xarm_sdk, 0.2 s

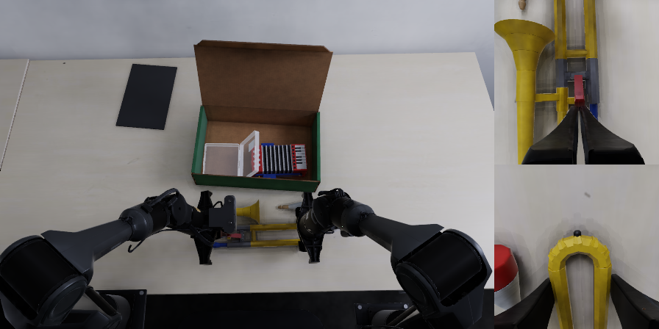R 206 -121 14, -2 14 -99, -100 -8 1, 55. L 190 77 55, 2 -40 -91, -100 -8 2, 2. Camera 9 -2 911, 39 3 -92, 5 -100 -1
right.set_servo_cartesian([206.4, -121.0, 14.3, 179.3, 8.4, -85.3])
right.set_gripper_position(468)
left.set_servo_cartesian([189.6, 76.9, 54.7, 179.0, -23.8, -84.9])
left.set_gripper_position(20)

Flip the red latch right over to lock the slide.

right.set_servo_cartesian([208.0, -122.3, 15.1, 180.0, 9.0, -85.0])
right.set_gripper_position(123)
left.set_servo_cartesian([191.8, 81.9, 59.9, 179.7, -24.7, -85.2])
left.set_gripper_position(15)
